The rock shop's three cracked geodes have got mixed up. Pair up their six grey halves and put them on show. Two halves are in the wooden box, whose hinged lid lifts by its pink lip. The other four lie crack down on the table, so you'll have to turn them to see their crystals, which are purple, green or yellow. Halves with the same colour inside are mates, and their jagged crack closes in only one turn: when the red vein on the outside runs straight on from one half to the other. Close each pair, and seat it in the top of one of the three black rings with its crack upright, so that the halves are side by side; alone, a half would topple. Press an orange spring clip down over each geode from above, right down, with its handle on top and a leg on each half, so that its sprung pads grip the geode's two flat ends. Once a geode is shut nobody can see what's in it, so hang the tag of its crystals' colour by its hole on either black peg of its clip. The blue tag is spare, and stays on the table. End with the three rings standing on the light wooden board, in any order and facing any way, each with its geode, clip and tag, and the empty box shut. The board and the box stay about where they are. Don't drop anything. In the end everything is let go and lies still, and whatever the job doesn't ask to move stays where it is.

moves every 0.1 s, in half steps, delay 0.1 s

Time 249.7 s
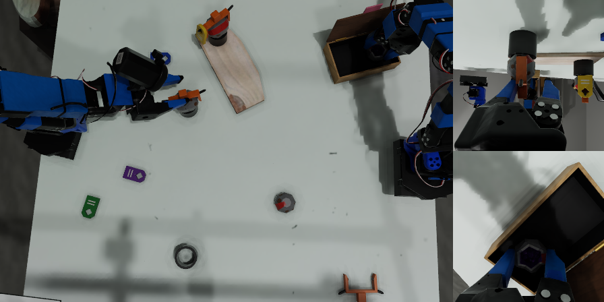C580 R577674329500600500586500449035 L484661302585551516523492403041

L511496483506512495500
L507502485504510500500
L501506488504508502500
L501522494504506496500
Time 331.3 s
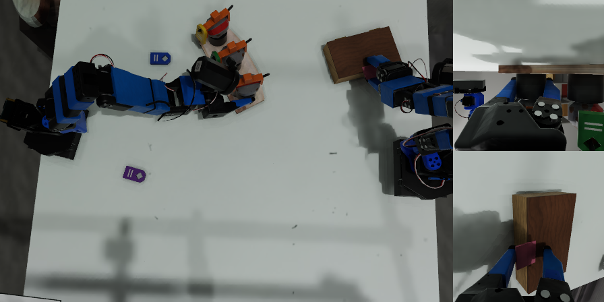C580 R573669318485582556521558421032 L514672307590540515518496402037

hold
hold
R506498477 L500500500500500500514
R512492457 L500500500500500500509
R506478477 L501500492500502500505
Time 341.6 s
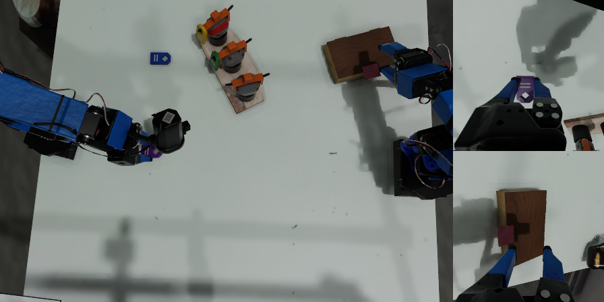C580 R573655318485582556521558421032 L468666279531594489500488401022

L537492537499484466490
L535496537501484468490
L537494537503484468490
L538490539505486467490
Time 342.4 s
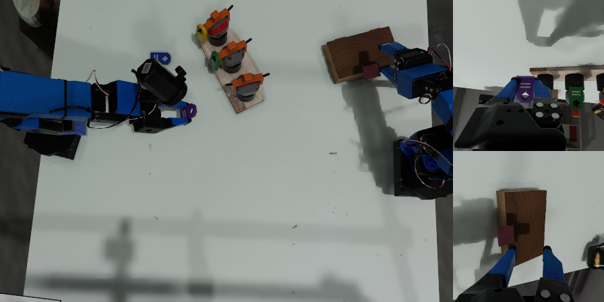C580 R573655318485582556521558421032 L485662295576565504515489402022

L537488537513492469490
L533488531512492475490
L528486526510494477490
L524492520507496483490
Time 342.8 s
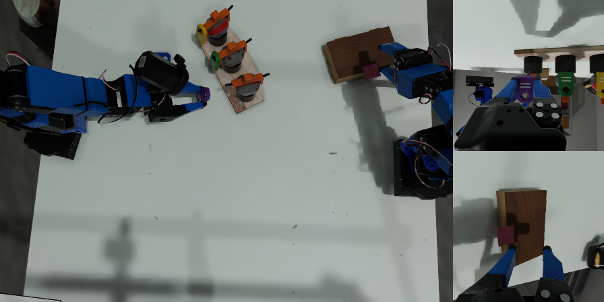C580 R573655318485582556521558421032 L492661302586548513519494402022

L521498514505498491490
L521496512505498491490
L517496513503498492490
L511496507
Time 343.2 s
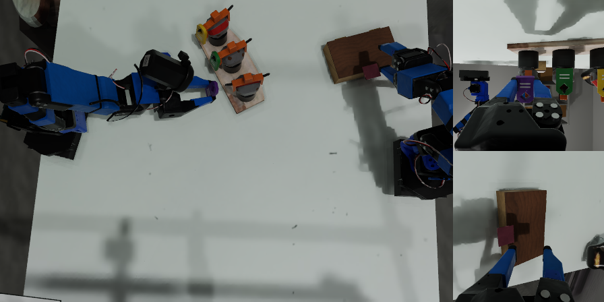C580 R573655318485582556521558421032 L496662304589543516520496402022

L512496505
L517500507
L517500507
L512496505
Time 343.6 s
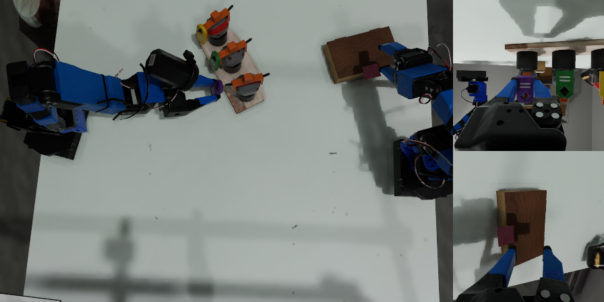C580 R573655318485582556521558421032 L498663305589542516520496402022

L506496503
L504496504
L504494504
L504494504
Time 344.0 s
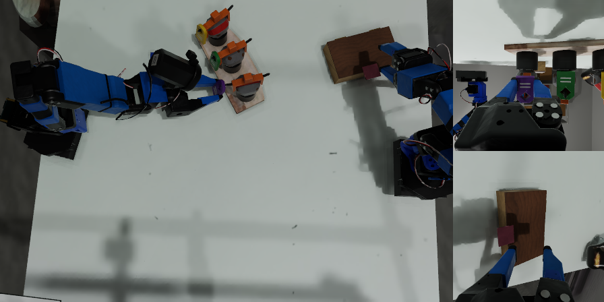C580 R573655318485582556521558421032 L498663305589542517520496402022

L504494504
L504496502
hold
hold
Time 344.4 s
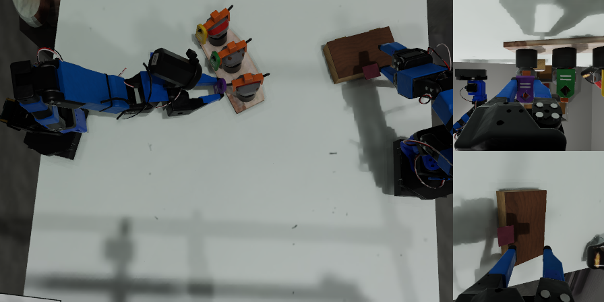C580 R573655318485582556521558421032 L499662305590541517520496402022

hold
L498500500498498498490
L496498500494496499490
L502504502
L508510501
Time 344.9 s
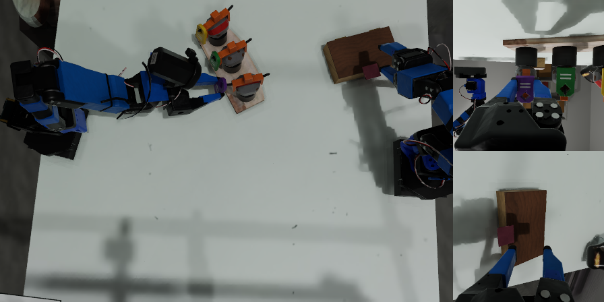C580 R573655318485582556521558421032 L499662306590540517521495402022

L510506501
L510506503498500500490
L510508503498498502490
L506508501
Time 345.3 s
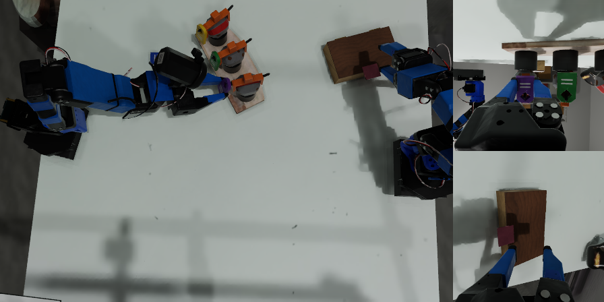C580 R573655318485582556521558421032 L501663306590541517521495402022

hold
hold
hold
hold
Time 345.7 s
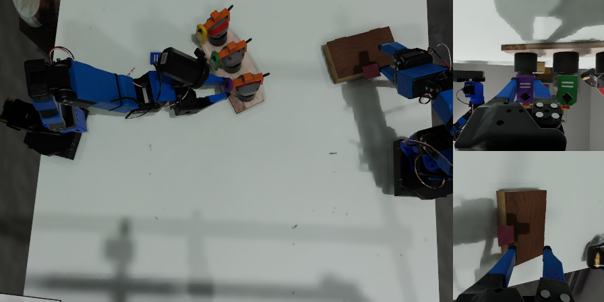C580 R573655318485582556521558421032 L502664306589541517521495402022

L500500500498500500514
L500498500500500500514
L500500500500500500512
hold
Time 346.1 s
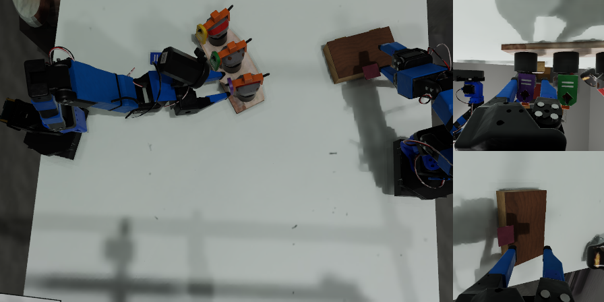C580 R573655318485582556521558421032 L502664306589541517521494402033

hold
hold
hold
L501500494500502502500
L503500488500504502500
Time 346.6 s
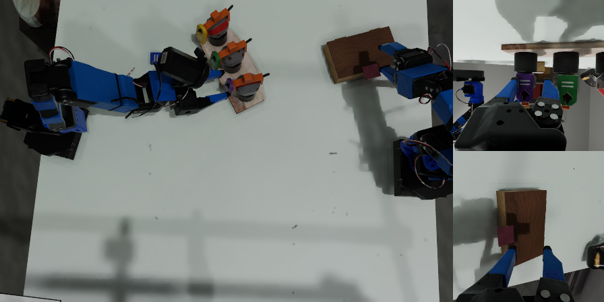C580 R573655318485582556521558421032 L502664306589542517521494403035

L503500488
L501500492
L501500492
L501500494
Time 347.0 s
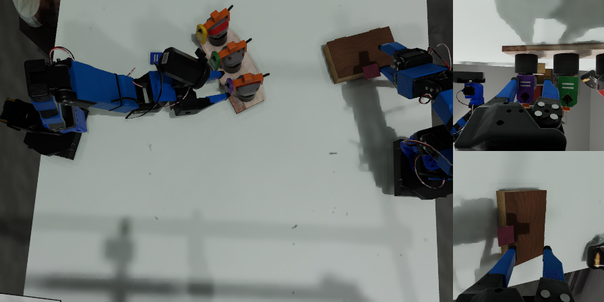C580 R573655318485582556521558421032 L502664306589543517521494402035

L501500494
L501500494
hold
hold
hold
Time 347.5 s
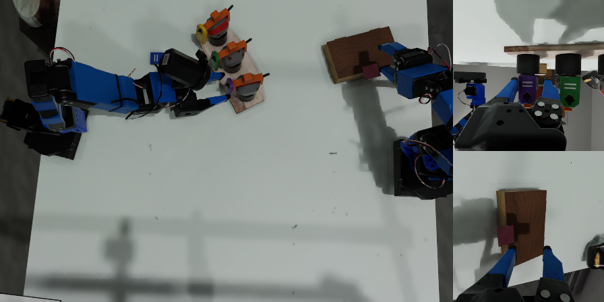C580 R573655318485582556521558421032 L502665305589543516520494402035

hold
L473488494500500500500
L449474491
L451486490
L461500491
L461504491
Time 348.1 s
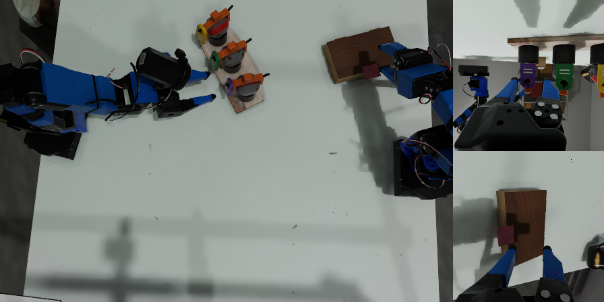C580 R573655318485582556521558421032 L495660304590541516520494402035

L463504491
L467504491498500504500
L471506493
L478506496
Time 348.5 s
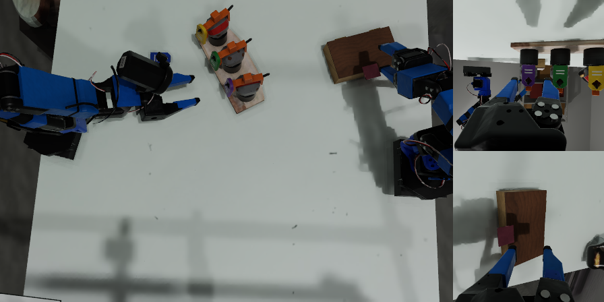C580 R573655318485582556521558421032 L488660302589542516520494402035

L482504496
L482504496
L482506496
L484504495500500504500
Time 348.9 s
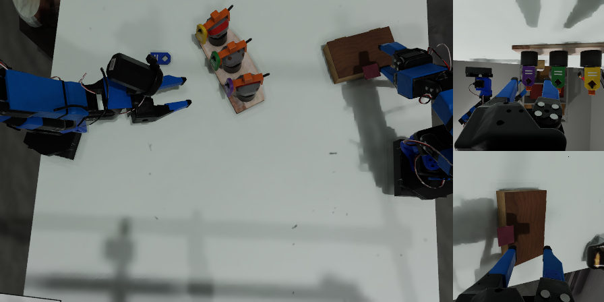C580 R573655318485582556521558421032 L485660301589542515520494402035

L484504495
L490504497
L494506501
L496506500
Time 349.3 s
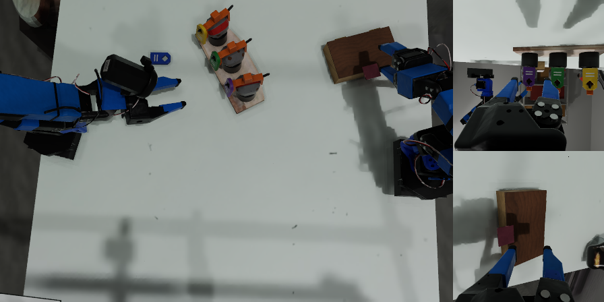C580 R573655318485582556521558421032 L483660301589543515520494402035

L496506500
L496504500
L496504500
hold
hold
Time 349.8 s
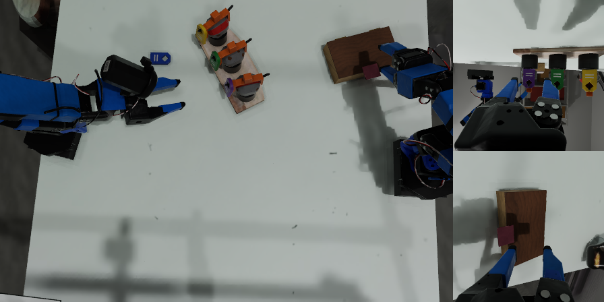C580 R573655318485582556521558421032 L482660301589544515520494402035

hold
hold
hold
hold
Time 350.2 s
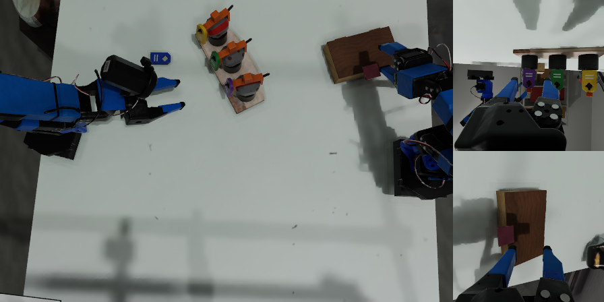C580 R573655318485582556521558421032 L482661301588544515520494402035

hold
hold
hold
hold
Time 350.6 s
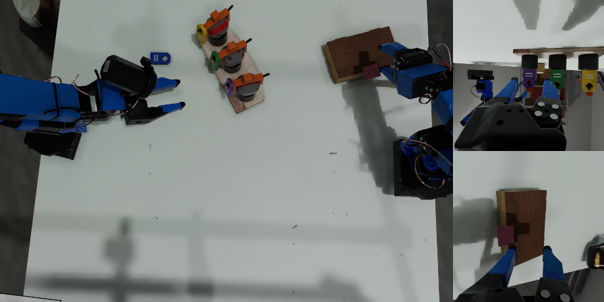C580 R573655318485582556521558421032 L482660301589544515520494402035

hold
hold
hold
hold
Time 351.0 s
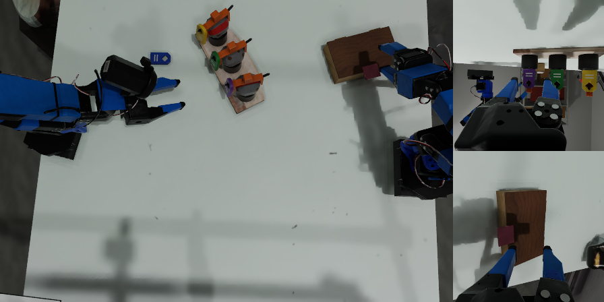C580 R573655318485582556521558421032 L482660301589544515520494402035

done
